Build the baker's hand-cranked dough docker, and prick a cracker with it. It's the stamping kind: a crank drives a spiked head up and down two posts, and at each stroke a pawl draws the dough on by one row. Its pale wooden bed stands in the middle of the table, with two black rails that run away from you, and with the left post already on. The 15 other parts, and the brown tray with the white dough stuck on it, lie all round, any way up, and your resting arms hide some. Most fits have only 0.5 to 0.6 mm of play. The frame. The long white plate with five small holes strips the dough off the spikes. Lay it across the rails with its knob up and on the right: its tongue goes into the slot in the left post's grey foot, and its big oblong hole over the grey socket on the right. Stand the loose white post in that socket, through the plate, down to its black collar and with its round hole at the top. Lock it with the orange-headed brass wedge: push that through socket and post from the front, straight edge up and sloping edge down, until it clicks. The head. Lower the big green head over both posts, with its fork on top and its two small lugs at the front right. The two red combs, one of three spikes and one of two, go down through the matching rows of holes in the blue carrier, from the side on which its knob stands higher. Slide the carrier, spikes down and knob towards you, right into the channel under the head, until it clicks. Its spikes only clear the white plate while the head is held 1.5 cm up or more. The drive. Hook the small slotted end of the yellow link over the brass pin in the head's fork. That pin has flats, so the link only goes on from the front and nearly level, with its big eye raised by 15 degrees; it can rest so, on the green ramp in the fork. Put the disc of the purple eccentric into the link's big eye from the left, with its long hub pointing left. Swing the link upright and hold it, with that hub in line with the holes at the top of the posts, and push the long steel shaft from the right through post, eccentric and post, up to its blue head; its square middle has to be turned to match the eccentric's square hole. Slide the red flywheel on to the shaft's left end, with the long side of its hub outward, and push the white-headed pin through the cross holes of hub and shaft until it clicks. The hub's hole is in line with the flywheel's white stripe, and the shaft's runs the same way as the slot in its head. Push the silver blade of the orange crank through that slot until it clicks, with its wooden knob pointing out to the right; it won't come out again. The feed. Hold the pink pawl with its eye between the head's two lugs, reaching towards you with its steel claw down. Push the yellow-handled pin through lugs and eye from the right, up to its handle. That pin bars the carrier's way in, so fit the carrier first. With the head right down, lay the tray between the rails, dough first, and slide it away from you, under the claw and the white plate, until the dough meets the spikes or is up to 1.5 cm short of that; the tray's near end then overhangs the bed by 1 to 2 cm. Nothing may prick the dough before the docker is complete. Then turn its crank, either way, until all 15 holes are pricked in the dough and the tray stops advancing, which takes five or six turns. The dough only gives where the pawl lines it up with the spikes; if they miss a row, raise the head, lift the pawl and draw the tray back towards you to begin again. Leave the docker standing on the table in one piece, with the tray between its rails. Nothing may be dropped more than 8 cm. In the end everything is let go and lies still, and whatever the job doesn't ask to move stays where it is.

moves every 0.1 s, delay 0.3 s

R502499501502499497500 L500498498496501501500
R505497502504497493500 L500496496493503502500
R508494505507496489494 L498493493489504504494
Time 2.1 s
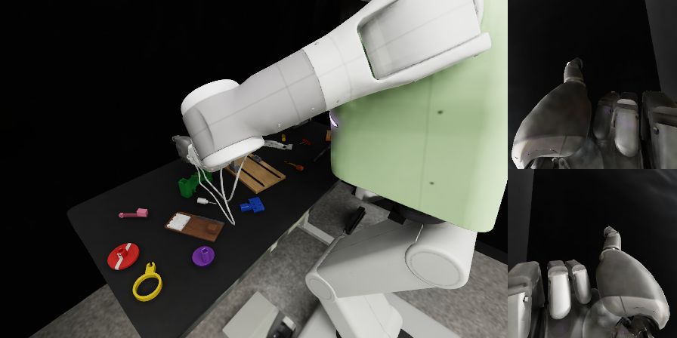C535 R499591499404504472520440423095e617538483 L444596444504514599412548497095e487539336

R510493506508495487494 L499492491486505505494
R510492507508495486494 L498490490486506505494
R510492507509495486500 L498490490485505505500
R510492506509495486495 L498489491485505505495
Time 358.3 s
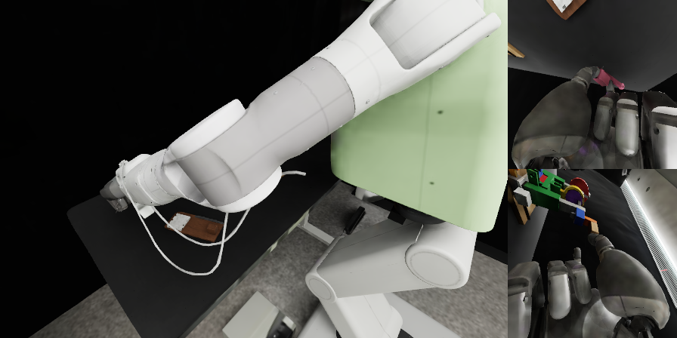C535 R524602485417500444552462423030e638556468 L411621381490595528401488504025e491539313

R497490509490505504500e499502499
R497490512489506505500e499502498
R497490513488507505500e498503498
R498489514486507506500e499502498
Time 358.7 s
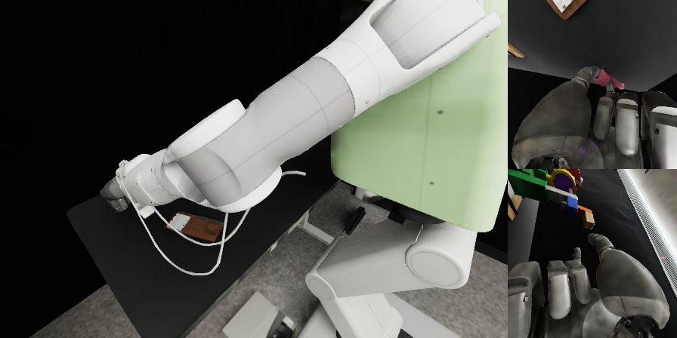C535 R523598488414490450549456425030e638557468 L411621381490595528401488504025e491539313

R499489516485508507500e499503498
R499488518484509507500e499503498
R500489519482509508500e499503498
R502491520482509508500e498503497
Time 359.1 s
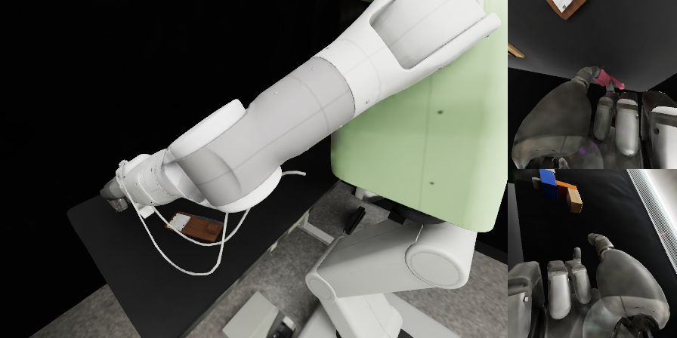C535 R522593495411473464545445430030e637558467 L411621381490595528401488504025e491539313

R503492520481509509500e499503497
R504493521480509510500e498504497
R505495522480509510500e498504497
R506498522478509510500e498504497
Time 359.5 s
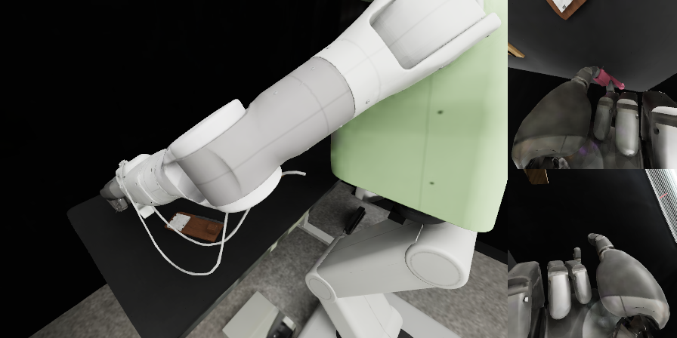C535 R522589504412454487544432441030e636559466 L411621381490595528401488504025e491539313

R508500521478510511500e499504496
R509502520478510511500e498504496
R510505520477510511500e498503497
R510508519477510512500e498503497
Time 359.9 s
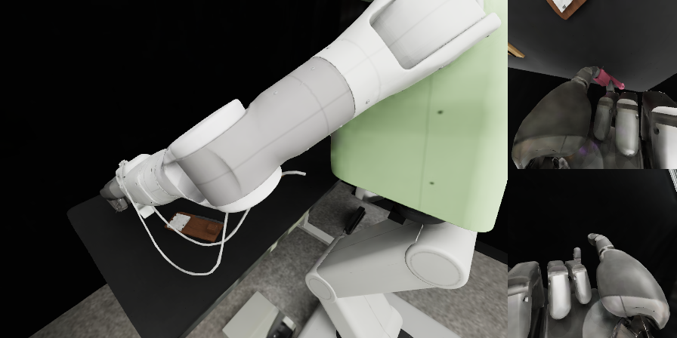C535 R525587514421441517548423458030e636561464 L411621381490595528401488504025e491539313

R511510517477510513500e498504496
R511512515476510513500e499504495
R511514512476510512500e499504496
R511517510477510512500e498504496
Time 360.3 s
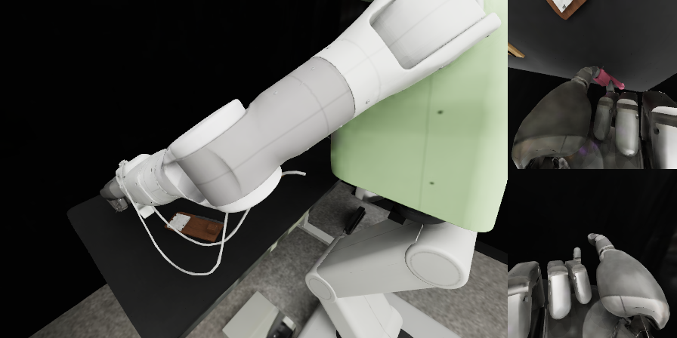C535 R530589523438441551557421478030e635562463 L411621381490595528401488504025e491539313

R510519508477510513500e498504496
R509519505477510513500e498504496
R508520502477510513500e499503496
R507521499477509513500e499503496
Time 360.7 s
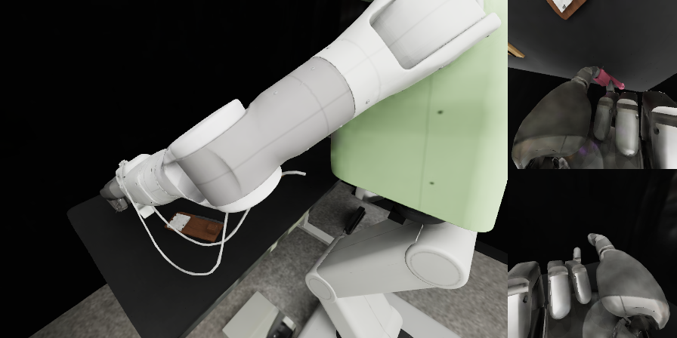C535 R535596529459455579570429496030e634564461 L411621381490595528401488504025e491539313

R506521496478509512500e499503496
R505521494478509512500e499503496
R504521492478509512500e499503496
R503520490479509511500e498503496
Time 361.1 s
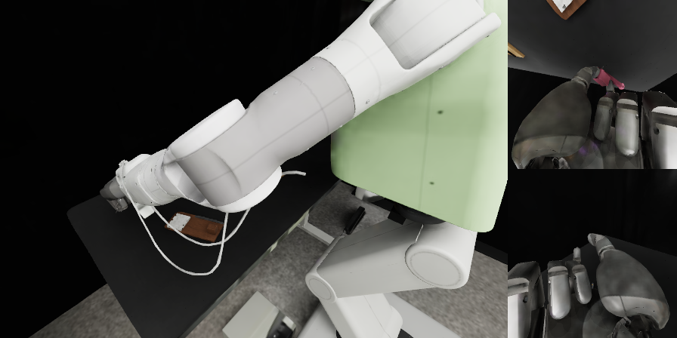C535 R538606530479481596583445508030e633565459 L411621381490595528401488504025e491539313

R501518489480508510500e498503496
R500517487481508510500e498503496
R499516486482508510500e499503496
R497514486482507510500e499503496
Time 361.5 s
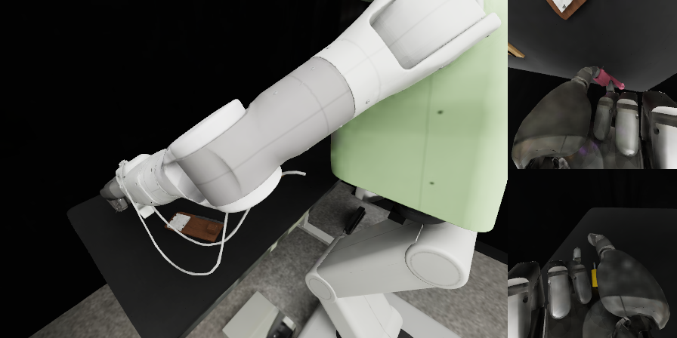C535 R540615526494513599593464511030e633567458 L411621381490595528401488504025e491539313

R497512485483506509500e499502497
R496511485485506508500e499502497
R496509486486506507500e499502497
R496507487487505507500e499502497
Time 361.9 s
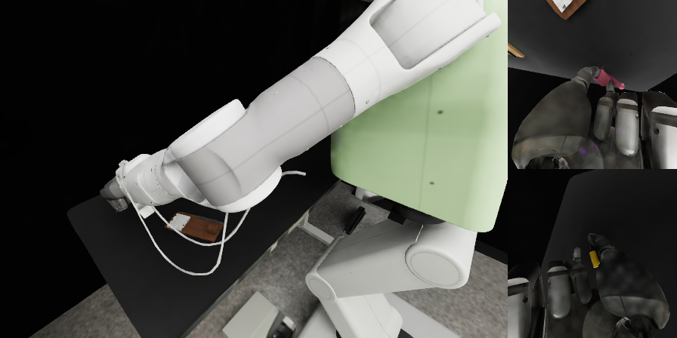C535 R540622520501540592598481507030e632568456 L411621381490595528401488504025e491539313

R496507487488504506500e500502498
R496506488489504505500e499501498
R496503490491504505500e500501498
R497502492493503504500e500501498
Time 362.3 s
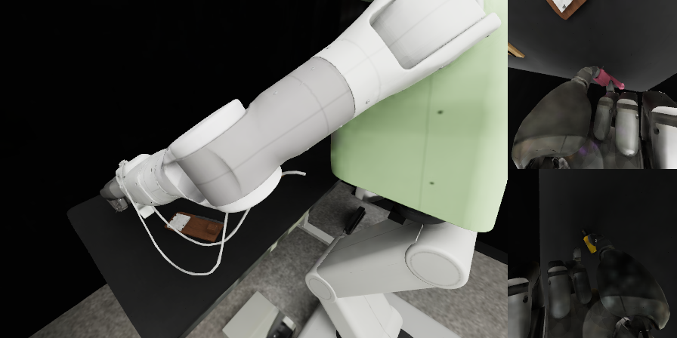C535 R538626514503559581600493502030e632569455 L411621381490595528401488504025e491539313

R498502494495502503500e500501499
R498502495496501502500e500500499
R499501497e500500499
Re500500500
